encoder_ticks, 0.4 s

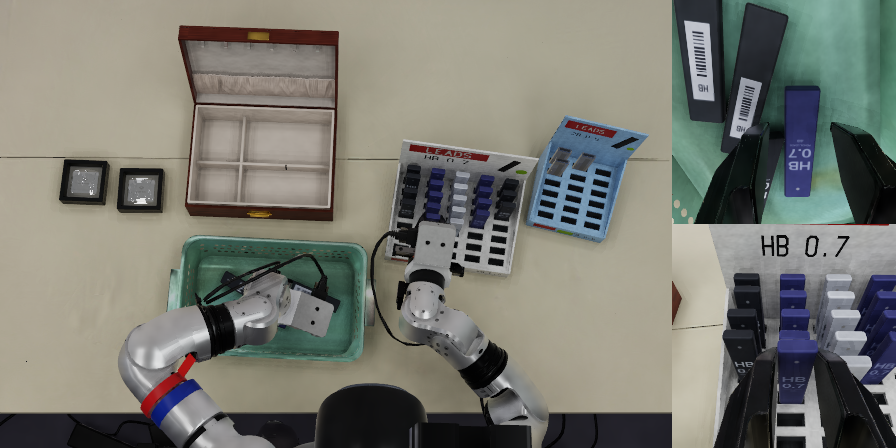R joints -38 -26 31 -16 62 34 -67, 373 -95 108, 92 -11 -37, -12 -99 1, 19. L joints -80 60 -87 -21 -12 49 -60, 244 133 28, 0 -1 -100, -96 27 0, 34. Camera 1 35 1367, 28 1 -96, 3 -100 0
1614,1747,2406,1872,2756,2431,1288,19,1142,2728,1060,1807,1915,2608,1367,34

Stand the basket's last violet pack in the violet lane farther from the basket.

1625,1752,2421,1899,2727,2402,1315,6,1161,2719,1054,1823,1921,2595,1383,34
